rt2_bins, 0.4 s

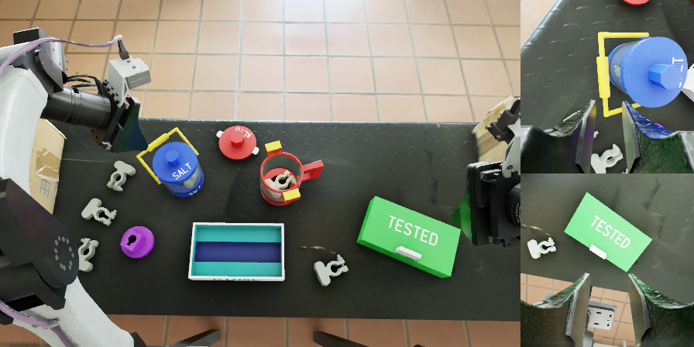R 234 -269 236, 51 11 -85, 20 -98 0, 40. L 405 265 126, 23 -59 -77, -76 -61 23, 28. Camera 102 30 702, 38 1 -93, 1 -100 0

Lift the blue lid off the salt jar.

0 128 128 128 128 128 128 138 116 118 172 179 126 130 175
